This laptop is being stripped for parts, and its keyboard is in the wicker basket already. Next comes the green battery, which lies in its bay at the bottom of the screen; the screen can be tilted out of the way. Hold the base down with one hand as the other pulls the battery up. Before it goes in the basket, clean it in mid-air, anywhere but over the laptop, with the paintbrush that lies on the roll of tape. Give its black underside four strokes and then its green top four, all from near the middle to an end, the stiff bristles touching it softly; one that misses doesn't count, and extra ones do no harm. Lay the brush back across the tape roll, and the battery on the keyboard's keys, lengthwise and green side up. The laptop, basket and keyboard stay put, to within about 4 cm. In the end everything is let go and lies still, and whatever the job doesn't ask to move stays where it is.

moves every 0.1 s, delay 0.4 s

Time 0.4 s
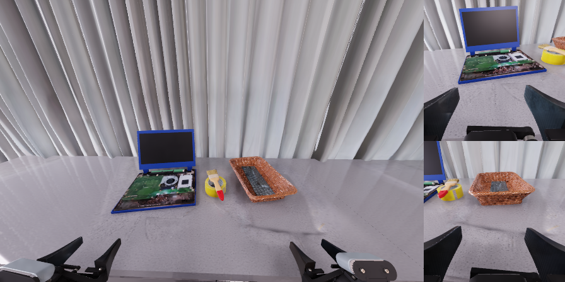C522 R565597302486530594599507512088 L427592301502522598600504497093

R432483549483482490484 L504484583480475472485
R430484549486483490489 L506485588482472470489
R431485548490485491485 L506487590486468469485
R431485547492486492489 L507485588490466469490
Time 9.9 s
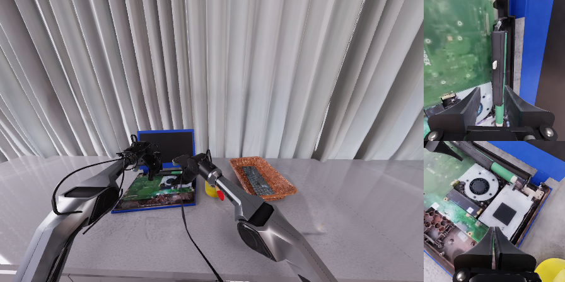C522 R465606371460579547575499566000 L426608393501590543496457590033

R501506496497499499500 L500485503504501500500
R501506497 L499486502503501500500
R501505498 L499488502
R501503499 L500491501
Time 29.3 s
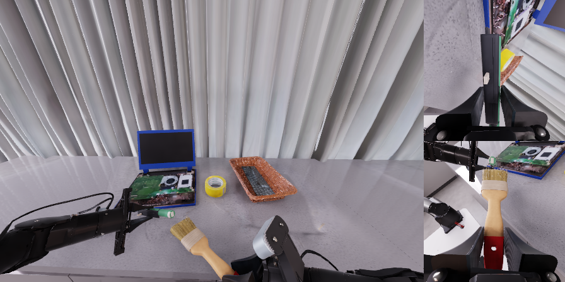C522 R509582279423554535559536572027 L451593321565546561492425566023

R514492517499492484490 L494495503517497528490
R512496516495490486490 L492494505520496531490
R498494520493486489490 L489493507521496531490
R484491524491483493490 L487492508522495530490
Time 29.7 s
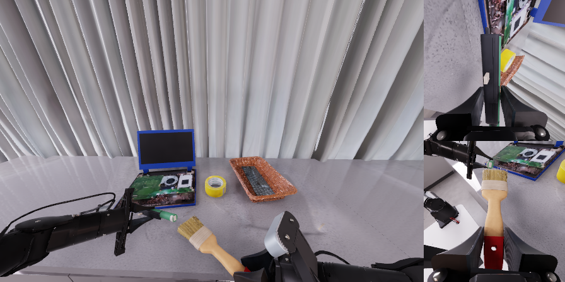C522 R514579281427558536559528575027 L452593320561549562501421562023

R462491532492483495490 L485491509520495524490
R446493536492485497490 L484490511518494519490
R447496531493489499490 L484489512513494513490
R456496521495491500490 L484489512510493509490
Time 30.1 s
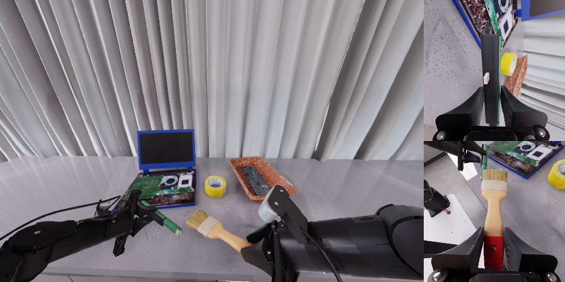C522 R517576289434569529556521580027 L454592319547553570528415545023

R473496507496494501490 L484489512508494507490
R486495498496496502490 L485489511507494506490
R493495493496497502490 L485489511507494506490
R496495491497497502490 L485489511507494505490
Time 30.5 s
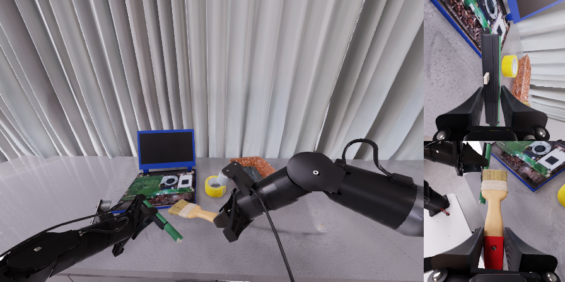C522 R503575303435574517547521586027 L454592319541551576541416535023

R496496490497497502490 L487489511507494504490
R496496490496497502490 L490490509506495503490
R497496491497498502490 L493492507504497502490
R499497493498498502490 L496494504503498501490
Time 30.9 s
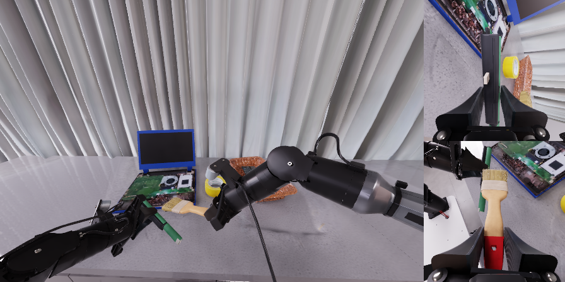C522 R498575306435575515545521587027 L453592319539552576542416535023

R500499496 L498496502
R500499498 L498498502
hold
hold
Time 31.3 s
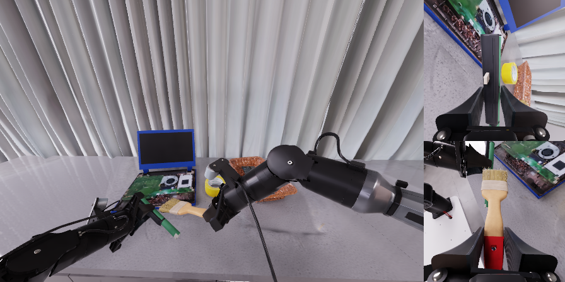C522 R497574304434574513544524587027 L451591321534549580543416533023

hold
hold
hold
hold
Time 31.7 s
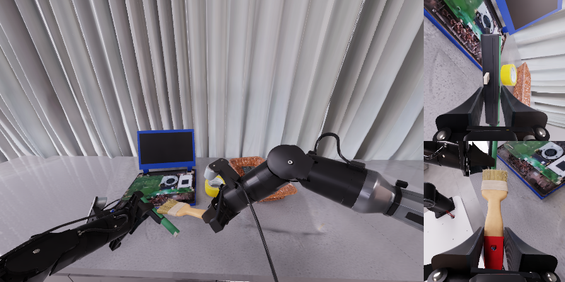C522 R497574304433574511542525587027 L450590321533548581544416532023

hold
R492512500497496498490
R484523501494491497490
R495526493493493497490
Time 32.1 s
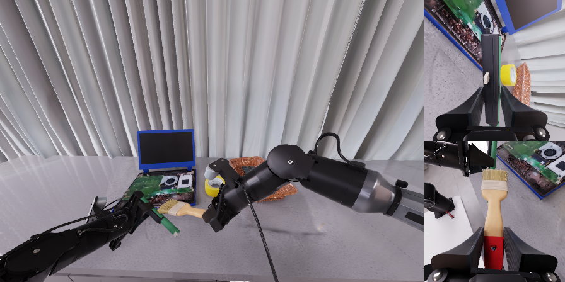C522 R497574304433574511542525587027 L450590321533548581544416532023

R510522485494497497490
R526519475495501497490
R535522468494502496490
R539525465494503496490
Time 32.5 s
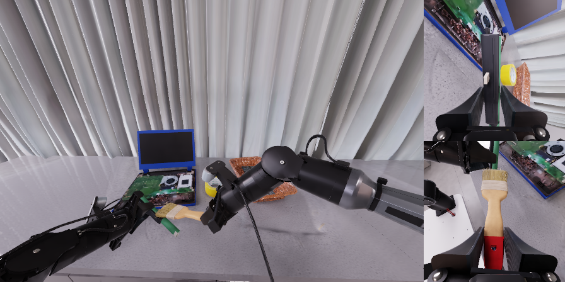C522 R495578304434575506539527588027 L450590322533548581543416532023

R540526464495504496490
R534517470498504499490
R528507478501505501490
R507493498503502501490
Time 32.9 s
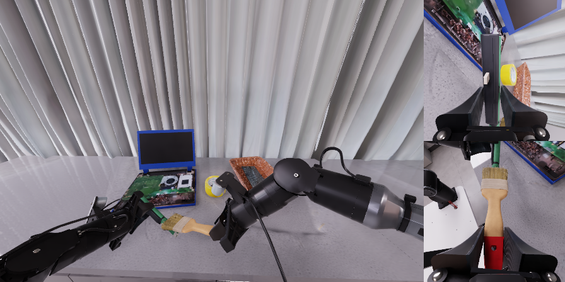C522 R503582297435576505541530586027 L450590321533548581544416532023

R489483515503499501490
R468479531502496501490
R454480540501493500490
R451489538499493499490
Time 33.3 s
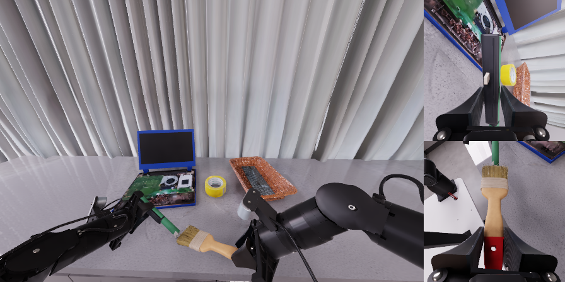C522 R514585288435575509546529584027 L450590322533548581544416532023

R453495533499493499490
R467510517496494497490
R479521505494495495490
R500523490494498495490
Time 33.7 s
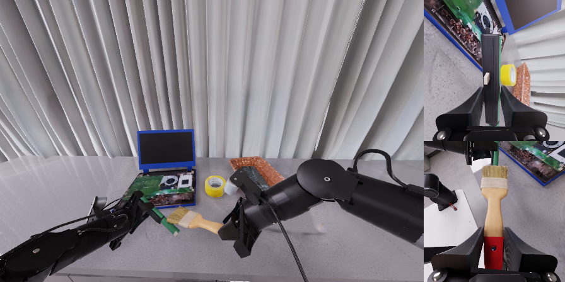C522 R504576298432573510541526587027 L450590322533548581543416532023

R515519482494500496490
R528519474494502496490
R535520469495503496490
R539523465495504496490
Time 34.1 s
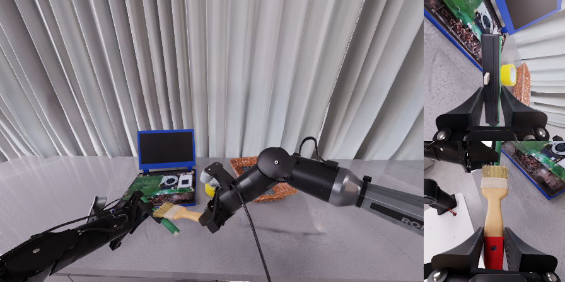C522 R495579304434575504537528588027 L450590322533548581543416532023

R540524463495504496490
R534516471498505499490
R528507480501505500490
R508494499502502501490
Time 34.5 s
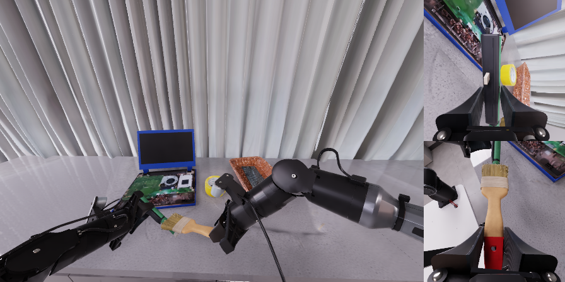C522 R503584296436576503541531586027 L450590322533548581544416532023

R490484515503499501490
R469480530502496501490
R454480540501494500490
R451488538500493499490
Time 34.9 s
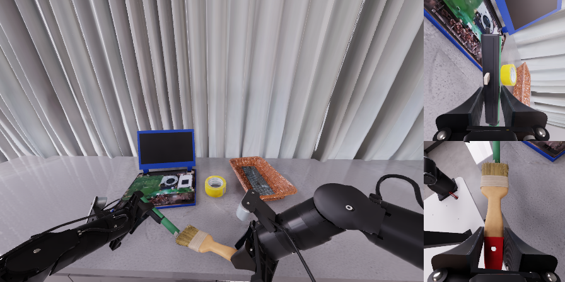C522 R514586288435576508545530584027 L450590322533548581544416532023

R453495533499493499490
R468510518496495497490
R480522506494495495490
R500523491494498495490
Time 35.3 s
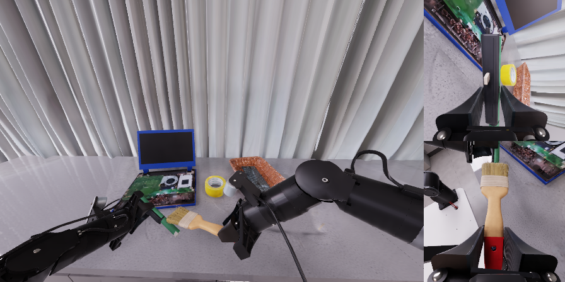C522 R504577297433573509541527587027 L450590322533548581544416532023

R515519482495500496490
R528519473495502496490
R535519469495503496490
R539522466495504496490
